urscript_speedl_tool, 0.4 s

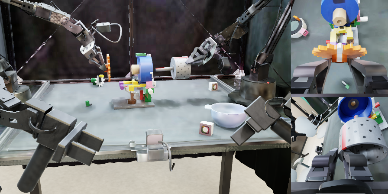R 171 200 1097, -75 39 -53, -15 68 72, 3. L -160 212 1066, 56 80 23, 18 15 -97, 30. Camera 369, 0 30 95, 100 0 0

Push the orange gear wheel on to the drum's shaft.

speedl(in_tool([0.001, 0.000, 0.000, 0.00, 0.02, 0.00]), a=5) # right
rq_move(255) # right
speedl(in_tool([0.000, 0.001, 0.001, 0.00, 0.00, 0.00]), a=5) # left
rq_move(255) # left
